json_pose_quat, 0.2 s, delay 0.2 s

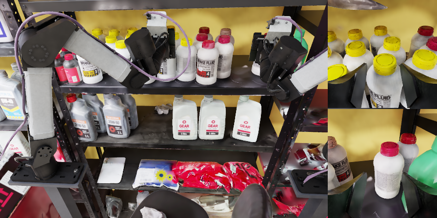R 370 -278 142, 95 -19 23, -20 -98 2, 59. L 387 78 157, 97 -12 21, -12 -99 -2, 56. Camera -411 2 450, 80 9 -59, 8 -100 -4
{"right": {"position": [0.370, -0.278, 0.142], "rotation": [0.086, 0.617, -0.057, 0.780], "gripper": 0.059}, "left": {"position": [0.387, 0.078, 0.157], "rotation": [0.041, 0.625, -0.045, 0.778], "gripper": 0.056}}

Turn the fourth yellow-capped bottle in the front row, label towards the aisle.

{"right": {"position": [0.392, -0.285, 0.145], "rotation": [0.119, 0.608, -0.091, 0.779]}, "left": {"position": [0.404, 0.075, 0.148], "rotation": [0.042, 0.636, -0.050, 0.769]}}
